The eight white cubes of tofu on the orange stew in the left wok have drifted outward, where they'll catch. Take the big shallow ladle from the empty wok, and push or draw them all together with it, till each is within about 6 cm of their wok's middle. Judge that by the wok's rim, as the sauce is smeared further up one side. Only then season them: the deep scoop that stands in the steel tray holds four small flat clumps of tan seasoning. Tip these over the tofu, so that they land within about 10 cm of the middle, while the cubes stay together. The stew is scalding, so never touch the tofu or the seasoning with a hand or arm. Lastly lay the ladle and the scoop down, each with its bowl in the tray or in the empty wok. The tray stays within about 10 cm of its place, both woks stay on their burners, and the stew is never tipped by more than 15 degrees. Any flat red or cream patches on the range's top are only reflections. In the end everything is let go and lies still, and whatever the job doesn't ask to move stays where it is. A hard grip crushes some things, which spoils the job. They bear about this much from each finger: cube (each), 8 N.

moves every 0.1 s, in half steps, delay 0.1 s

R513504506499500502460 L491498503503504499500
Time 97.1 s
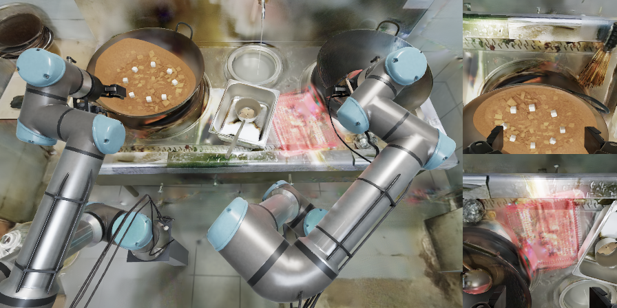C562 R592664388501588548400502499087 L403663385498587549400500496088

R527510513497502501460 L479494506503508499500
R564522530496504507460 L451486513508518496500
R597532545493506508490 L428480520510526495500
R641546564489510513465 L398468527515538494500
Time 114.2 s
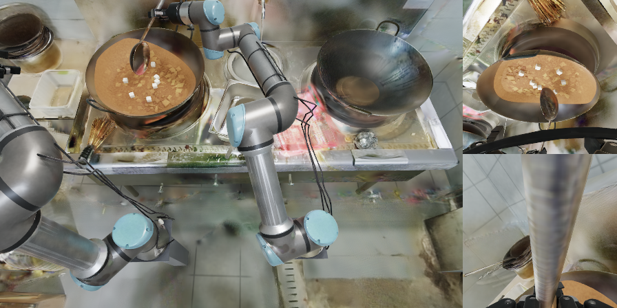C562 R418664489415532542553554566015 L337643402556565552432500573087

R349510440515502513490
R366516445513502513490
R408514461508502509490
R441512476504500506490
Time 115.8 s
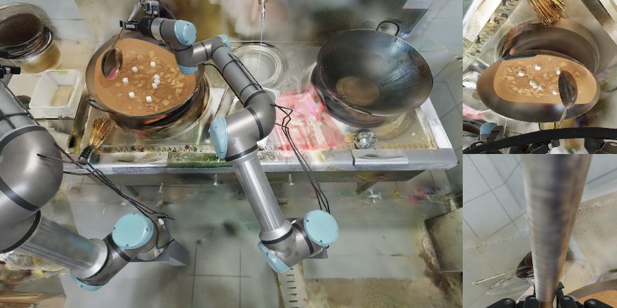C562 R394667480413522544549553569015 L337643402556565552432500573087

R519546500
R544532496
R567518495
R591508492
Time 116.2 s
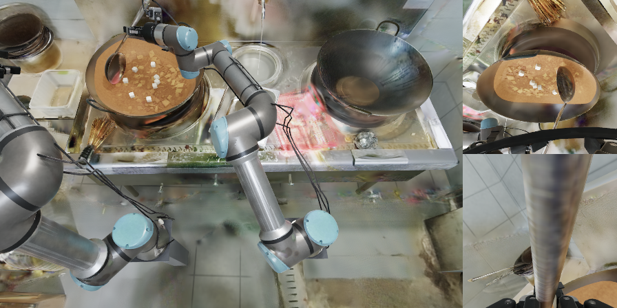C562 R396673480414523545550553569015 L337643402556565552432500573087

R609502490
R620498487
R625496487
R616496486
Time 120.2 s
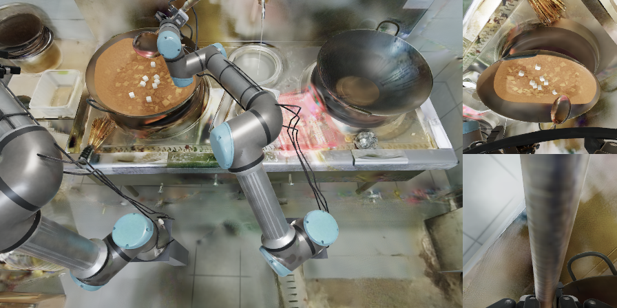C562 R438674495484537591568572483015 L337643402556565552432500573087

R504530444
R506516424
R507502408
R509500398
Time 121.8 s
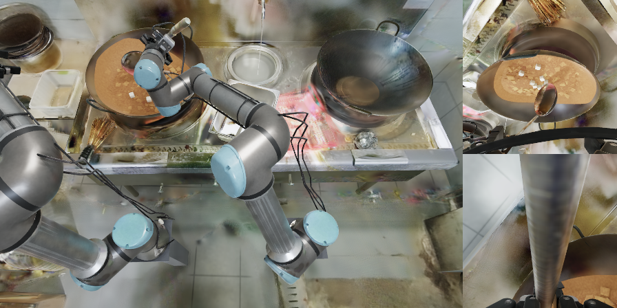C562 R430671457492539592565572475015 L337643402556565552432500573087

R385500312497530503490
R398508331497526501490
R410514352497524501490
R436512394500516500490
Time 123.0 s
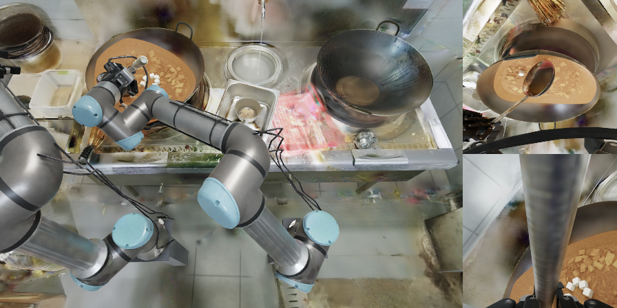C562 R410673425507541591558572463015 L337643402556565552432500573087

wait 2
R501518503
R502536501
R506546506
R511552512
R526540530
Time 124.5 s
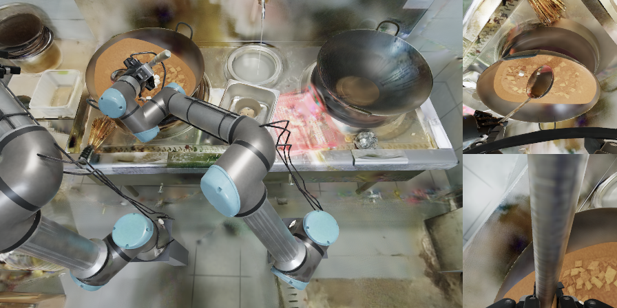C562 R422680439507541591558572463015 L337643402556565552432500573087

R528454522
R538446494494496506490
R552444471486494510490
R582466443475490519490
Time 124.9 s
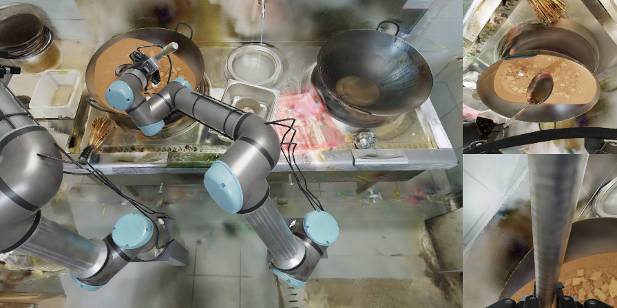C562 R427677442507542591558572462015 L337643402556565552432500573087

R608492422464488526490
R611516419461488527490
R607532420462490525490
R579548440473494518490
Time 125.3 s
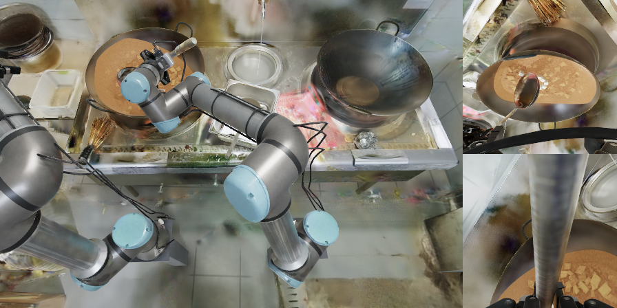C562 R437674435498553585553572456015 L337643402556565552432500573087

R551558460482496511490
R528558484489498507490
R514554503494500504490
R507536530
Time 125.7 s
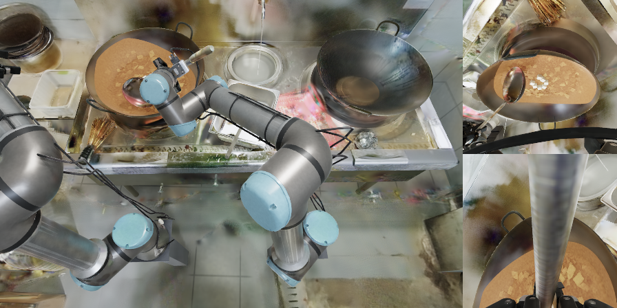C562 R445681429493561579550571450015 L337643402556565552432500573087

R502522551
R499514571
R498504588
R498500596
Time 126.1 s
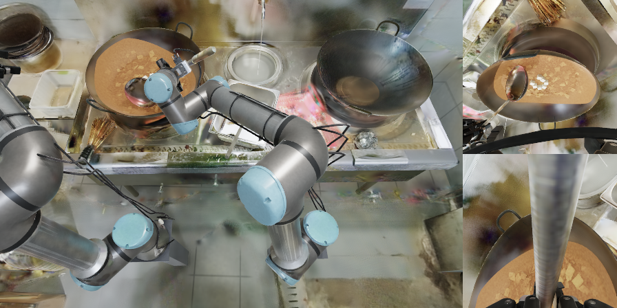C562 R445684434493561579550571449015 L337643402556565552432500573087

R498500602
R498500596
R498500588
R500478557
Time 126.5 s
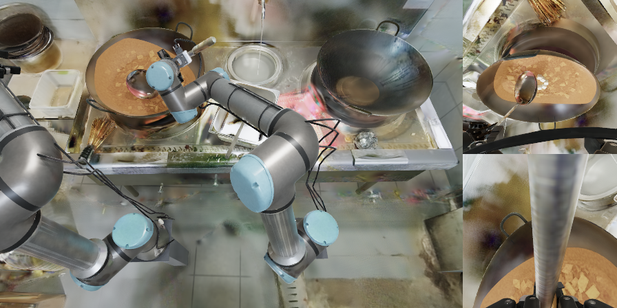C562 R445684445493561579549571449015 L337643402556565552432500573087

R501458530
R503444511
R505436504
R524408504501498503490
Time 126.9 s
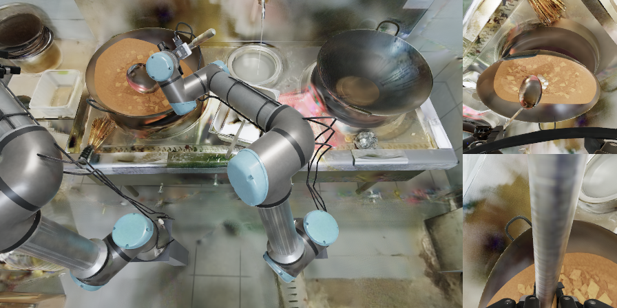C562 R444681450493561579550570449015 L337643402556565552432500573087

R544382508501496504490
R582374514498496506490
R616374519497498509490
R658402525494502513490
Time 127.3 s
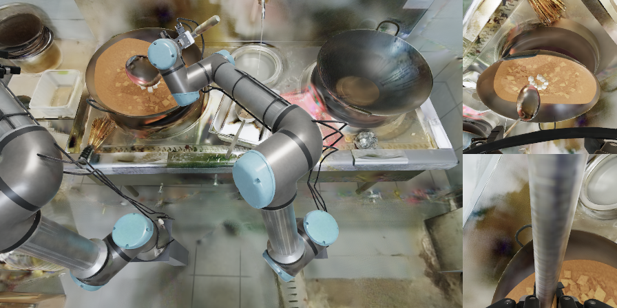C562 R449669451491561578549571450015 L337643402556565552432500573087

R690428529492506516490
R718456534490510518490
R738474537489514520490
R745482537489516522490
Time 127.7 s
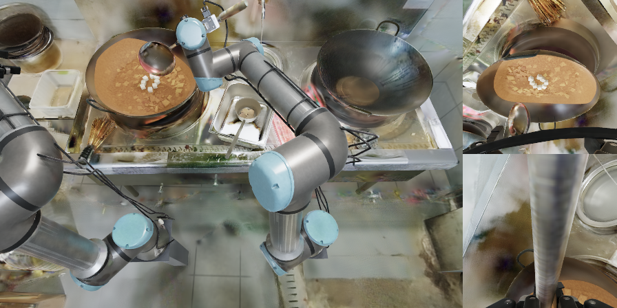C562 R470659455489563577544572447015 L337643402556565552432500573087

R747488538489516522490
R739490535489516522490
R733490535491514520490
R697492529492512516490
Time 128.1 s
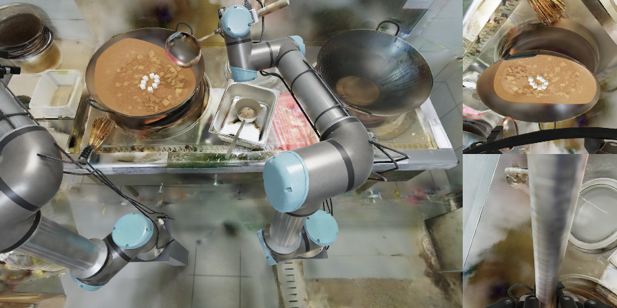C562 R499657460488566574534573440015 L337643402556565552432500573087

R661494522493510515490
R609496513495508509490
R567496507498504506490
R535498503
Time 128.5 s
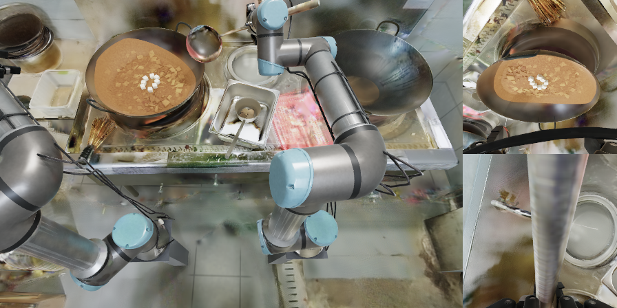C562 R520657463488567573527573437015 L337643402556565552432500573087

R516498501
R508498501
R504498499
hold
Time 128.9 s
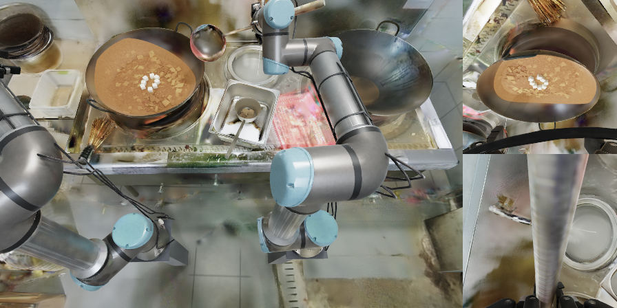C562 R523657464488568573526573437015 L337643402556565552432500573087

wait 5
R480500496
R461502489501498498490
R420502480502496494490
R385504470505492491490
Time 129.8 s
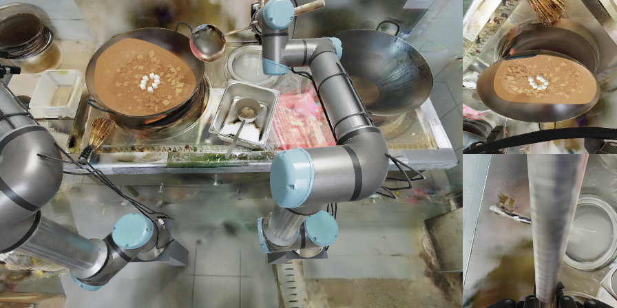C562 R521656463487567573526573437015 L337643402556565552432500573087

R348504462506490487490
R323506454508488484490
R306506450508488482490
R296506447510488482490
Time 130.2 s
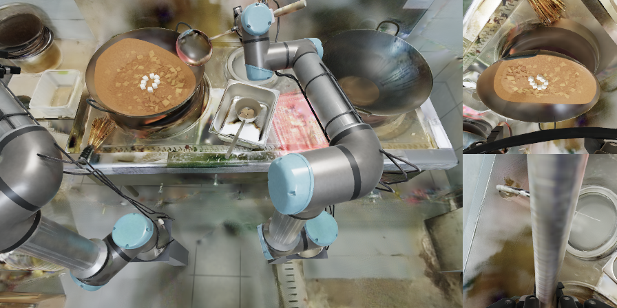C562 R505657459488566574532573440015 L337643402556565552432500573087

R291506445510488482490
R289506445510486482490
R295506445509488484490
R304506448509488484490
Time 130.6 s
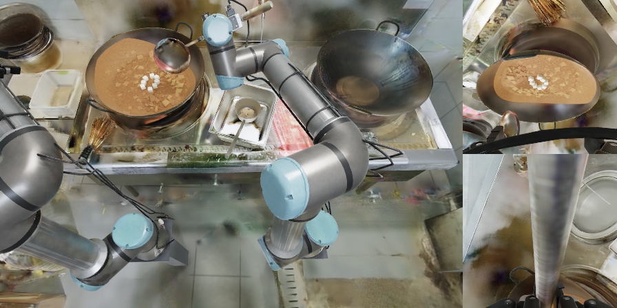C562 R481658453489564576540573445015 L337643402556565552432500573087

R335504456507490485490
R365506464506492487490
R398524470503494491490
R422544476503498492490
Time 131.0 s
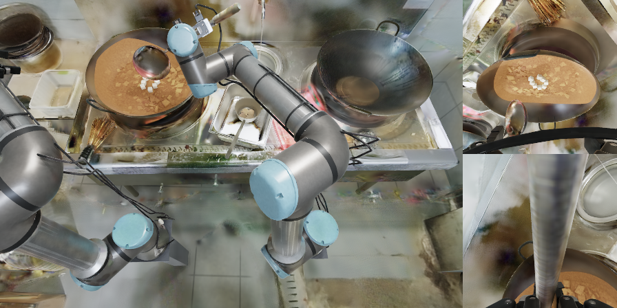C562 R460658447489562578547572449015 L337643402556565552432500573087

R430578477502500494490
R432602477502502494490
R437608479502504494490
R444606479501504496490
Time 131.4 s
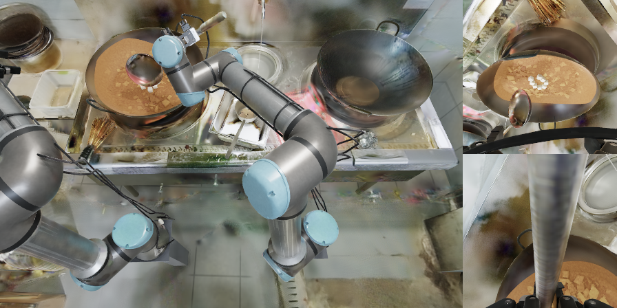C562 R451665445491561578549571450015 L337643402556565552432500573087

R459596484
R474588489
R485576501
R490564511
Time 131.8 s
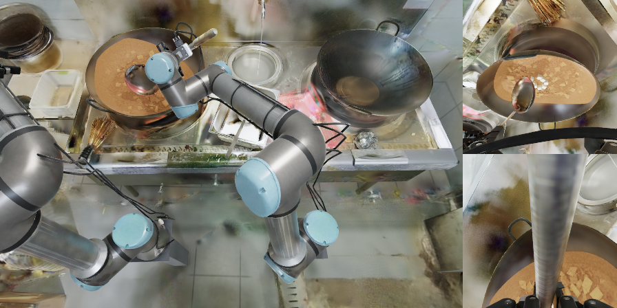C562 R446677443492561579549571450015 L337643402556565552432500573087

R494546530
R494530544
R497518554
R497508560
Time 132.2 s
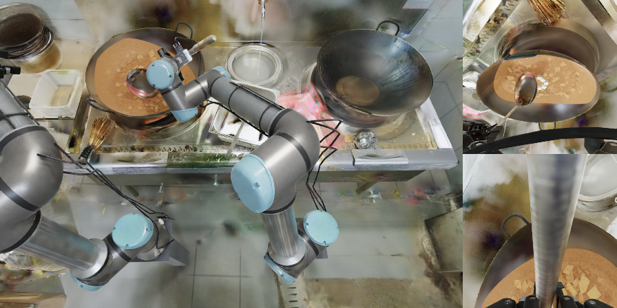C562 R445683445493561579549571450015 L337643402556565552432500573087

R497482541
R498462520
R501448509
R504440501
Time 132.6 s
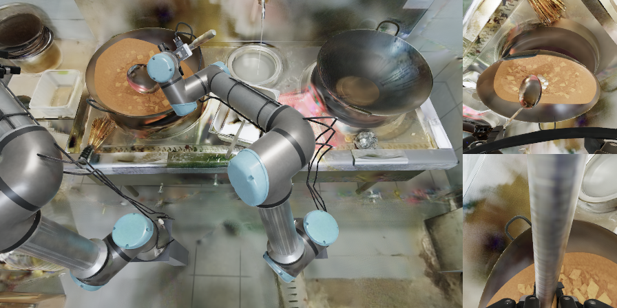C562 R444682450493561579549571450015 L337643402556565552432500573087

R524410504499498502490
R542384508
R582378514498498506490
R614376519495498509490
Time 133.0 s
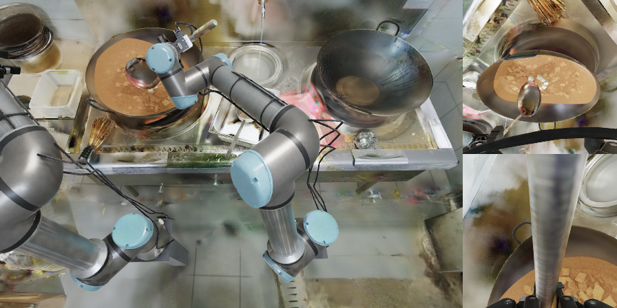C562 R447672451492561579549571450015 L337643402556565552432500573087

R656404526494502513490
R688432531492506516490
R716460534490510518490
R737476536489514520490
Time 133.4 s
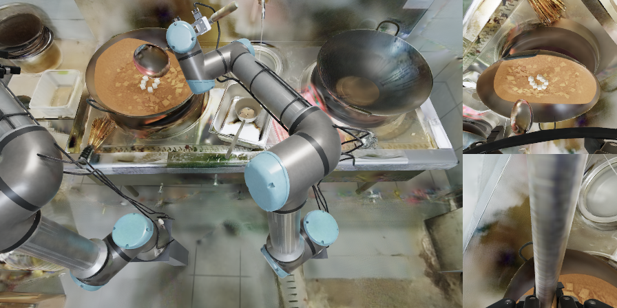C562 R463660454489563577546572448015 L337643402556565552432500573087

R742484538489516522490
R743490536489516522490
R737492536489516522490
R731492534489516520490
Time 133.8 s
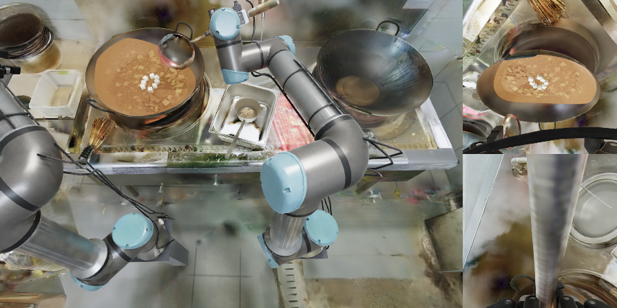C562 R492657459488565575536573442015 L337643402556565552432500573087

R695494529491512516490
R659496523492510512490
R607498514495506509490
R566500509496504505490
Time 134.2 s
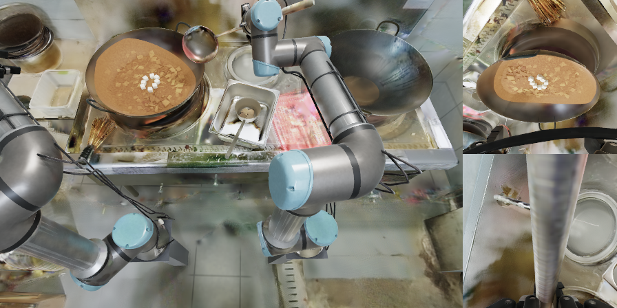C562 R516656463488567573528573437015 L337643402556565552432500573087

R536500506
R518500502
R508500501
hold
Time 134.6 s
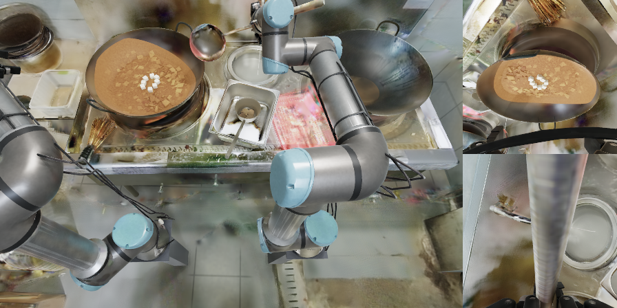C562 R522656463488568573526573436015 L337643402556565552432500573087

hold
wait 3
R480500496
R461500491503498497490
R420502480504494493490
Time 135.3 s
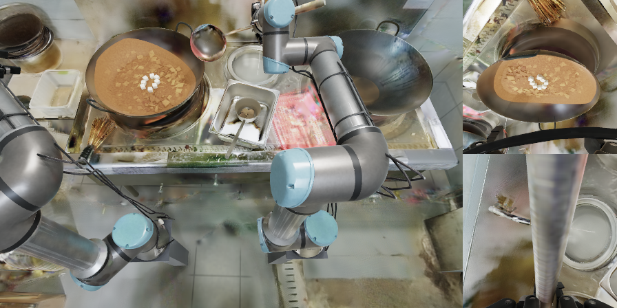C562 R522656463488568572525573436015 L337643402556565552432500573087

R385504472508492490490
R348508462508490488490
R323508454509488486490
R306508450509488484490
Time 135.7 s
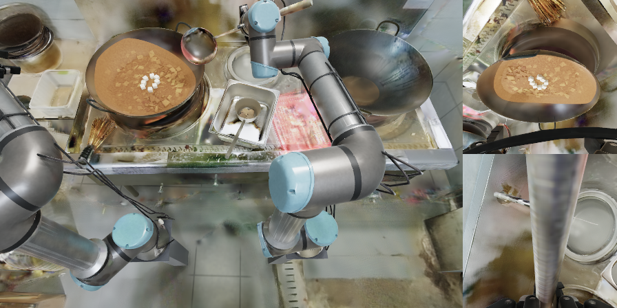C562 R510656460488567574530573439015 L337643402556565552432500573087

R296508447510486482490
R292508446510486482490
R289508445510486482490
R297508445510488482490
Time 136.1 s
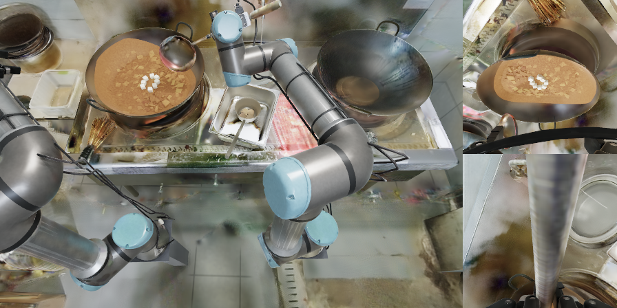C562 R487657454489565575538573443015 L337643402556565552432500573087

R304508448509488484490
R335508456509490486490
R365508464506492489490
R398526470505494491490
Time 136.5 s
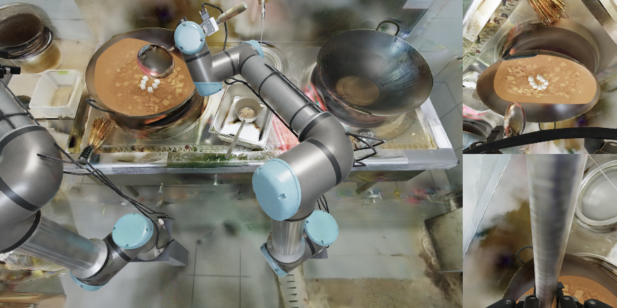C562 R464658448489562577546572448015 L337643402556565552432500573087

R422546476504498493490
R430578477502500494490
R432602477504504495490
R438610477502504494490
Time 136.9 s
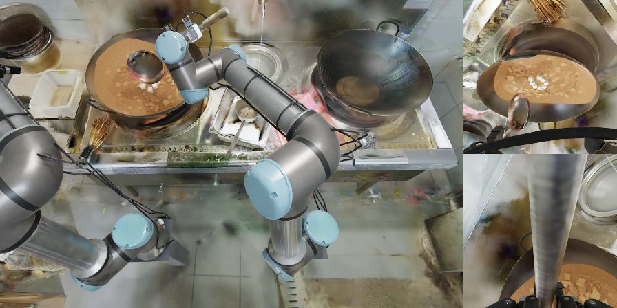C562 R453662445490561578549572450015 L337643402556565552432500573087

R444606479501504496490
R459598484
R472590489
R483576501
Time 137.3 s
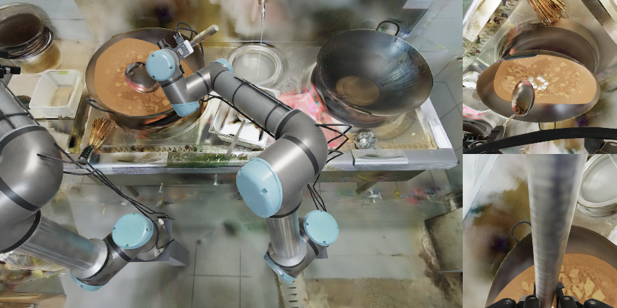C562 R447674443492561579549571450015 L337643402556565552432500573087

R491566510
R492546529
R494532544
R497518554
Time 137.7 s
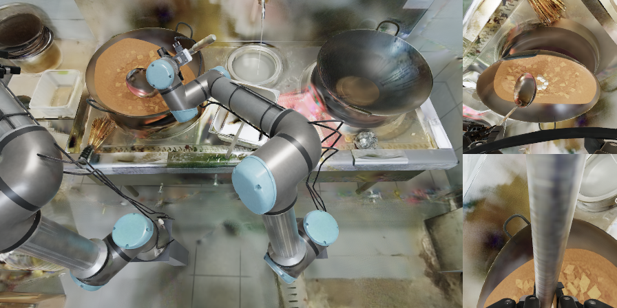C562 R445682444492561579549571450015 L337643402556565552432500573087

R495508559
R498484539
R498462520
R502448507
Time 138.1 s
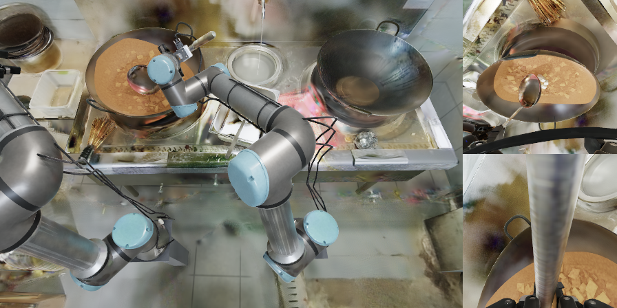C562 R445683450492561579549571450015 L337643402556565552432500573087

R504442501
R523412501499498502490
R542386506
R580378512498498506490
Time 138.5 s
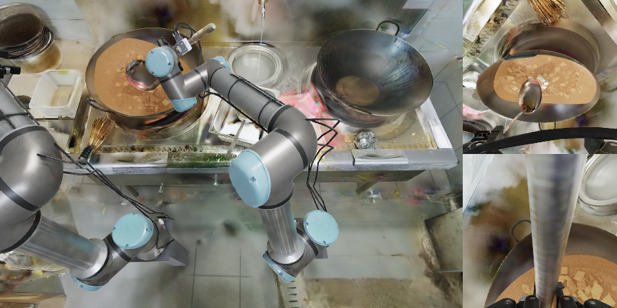C562 R445676451492561579550571450015 L337643402556565552432500573087

R614378519497498509490
R656406526494502513490
R686434530492506516490
R716460534490510518490
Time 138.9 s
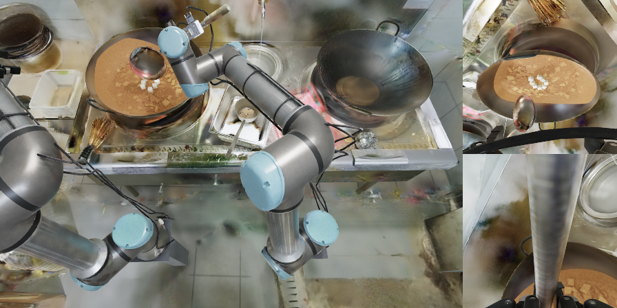C562 R458661453490562578547572449015 L337643402556565552432500573087

R734476538489514520490
R742486538489516522490
R742490538489516522490
R737494536489516522490
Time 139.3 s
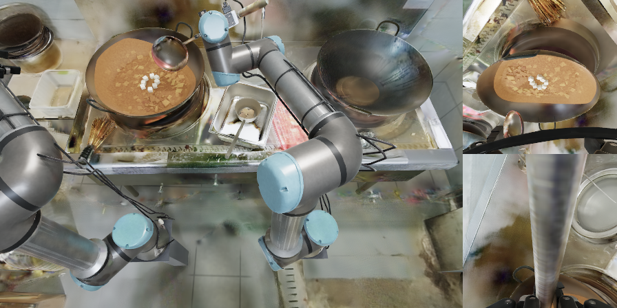C562 R485657458489564576539573444015 L337643402556565552432500573087

R731494534489514520490
R695496529491512516490
R659498523493510515490
R607498514495506509490
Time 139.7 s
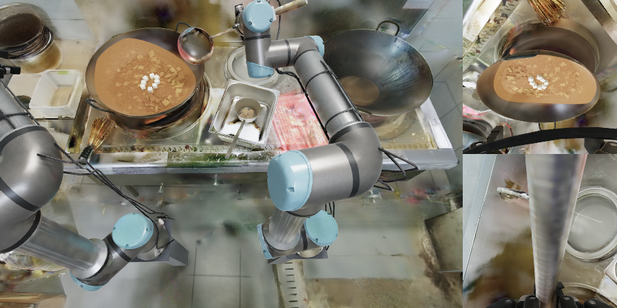C562 R512656462488567574529573438015 L337643402556565552432500573087

R565500509498504506490
R535502503
R516502501
R508502501
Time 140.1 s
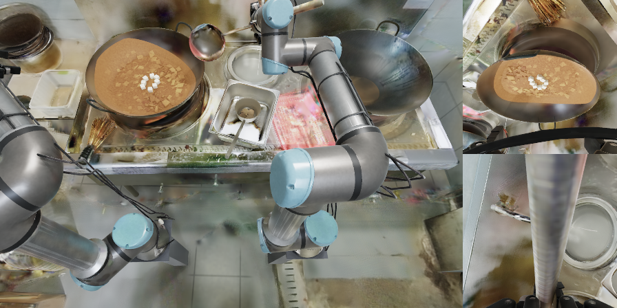C562 R522656463487567573526573437015 L337643402556565552432500573087

hold
hold
hold
hold
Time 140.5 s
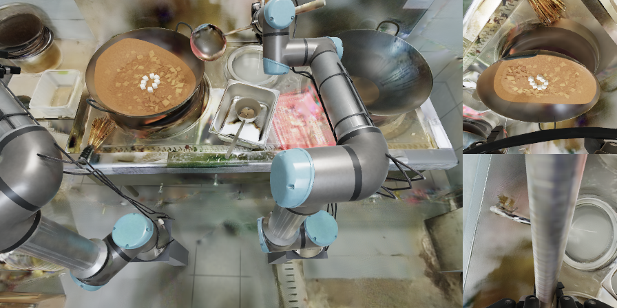C562 R523656464487567573525573437015 L337643402556565552432500573087

hold
R513504494497506503490 L513502500
R527508488496510507490 L523504499498498499500
R570516475491524514490 L559512499492494499500
R606526461486534523490 L590518496487492500500
R648536448482548530490 L635526494481488500500
R680542435477558537490 L671534493477484501500
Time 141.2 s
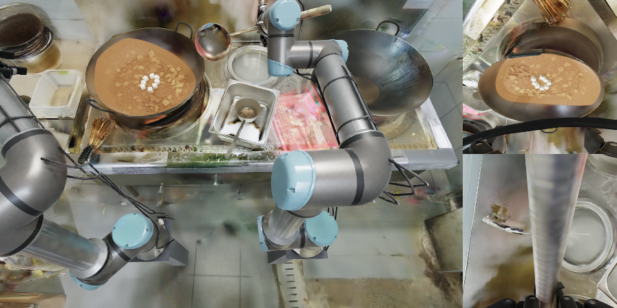C562 R530658461490569572516572433015 L343645402555566551430503572087

R699548427474566540490 L699540492473480499500
R711550423473570544490 L716544490470478501500
R716552420472572546490 L727548489470478501500
R717552418472572546490 L731548488468478500500
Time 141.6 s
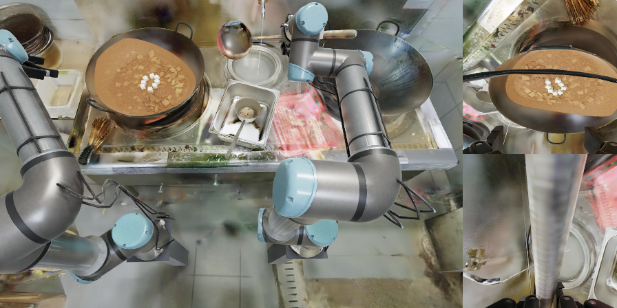C562 R553663453496575567487566426015 L366649401551571547425510566087

R717552416472572546490 L733548489468478500500
R717554416472574546490 L733548489468476500500
R717554418474574546490 L731554490468476500500
R714554419474574546490 L730558494468476500500
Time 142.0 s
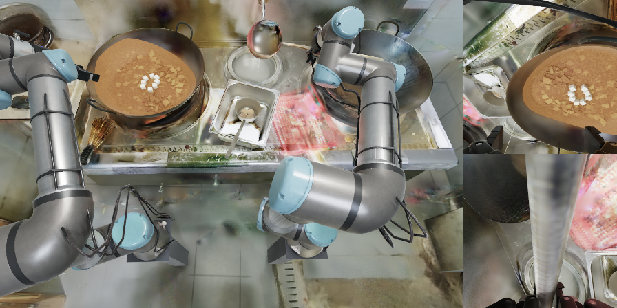C562 R579669444500581558453551428015 L394655400547578542420519557087

R705556429474578548490 L723568500470478501460
R695558438474580548490 L721578506470478501460
R685562450475586551490 L710588515471478499460
R680568461474590553490 L702596521473480499490
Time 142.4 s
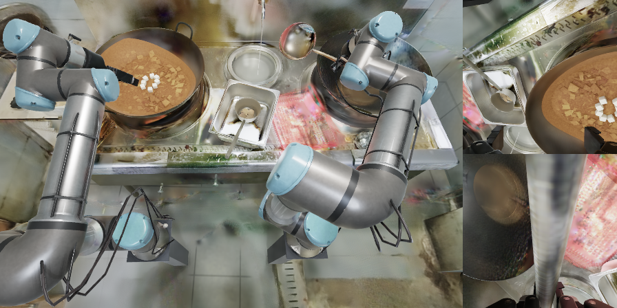C562 R604676435501587548424532443015 L421663401543583535415525546079

R670572470476592553490 L698604526473480499471
R664574474476592553490 L699610530473480499487
R656584482478582547490 L702616533470480501495
R650594486478574541490 L704620534470480501495
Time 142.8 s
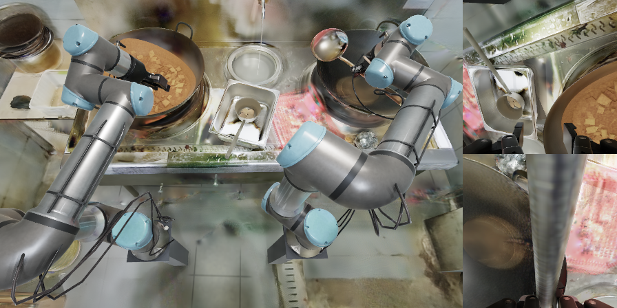C562 R625684431498592539404509474015 L445675404541586529411530535045

R642614492480558534490 L702622533470480501500
R635628499483546526490 L702624533470480501500
R630642501485536520490 L690628531473480499500
R627648504486528516490 L678632529475482500500
